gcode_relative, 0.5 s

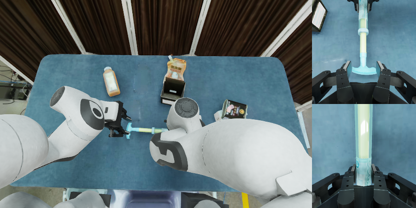R 345 -89 55, 0 4 -100, -100 0 0, 26. L 343 114 114, -1 -49 -87, -100 1 0, 48. Camera 154 -31 871, 37 3 -93, 7 -100 -1

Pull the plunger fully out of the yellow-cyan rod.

T1 G91 G1 X0.1 Y-0.2 Z0.1 A0.0 B0.0 C0.0 S0.1
T2 G91 G1 X-0.7 Y0.1 Z0.2 A0.0 B0.0 C0.0 S48.4
